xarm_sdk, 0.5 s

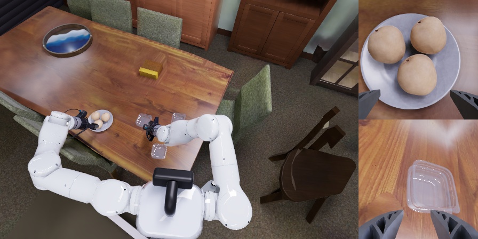R 479 208 97, 49 55 -68, 86 -20 47, 27. L 474 568 94, 48 -14 -87, -27 -96 0, 72. Camera -101 -21 1208, 51 3 -86, 8 -100 1
right.set_servo_cartesian([479.2, 207.8, 97.4, 145.3, -34.8, 98.5])
right.set_gripper_position(279)
left.set_servo_cartesian([473.9, 567.7, 93.6, 179.7, -30.1, -15.5])
left.set_gripper_position(745)

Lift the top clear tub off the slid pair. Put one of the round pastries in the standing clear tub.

right.set_servo_cartesian([497.7, 242.3, 71.9, 145.1, -34.9, 101.0])
right.set_gripper_position(268)
left.set_servo_cartesian([490.3, 561.5, 63.3, 179.8, -30.0, -15.5])
left.set_gripper_position(753)
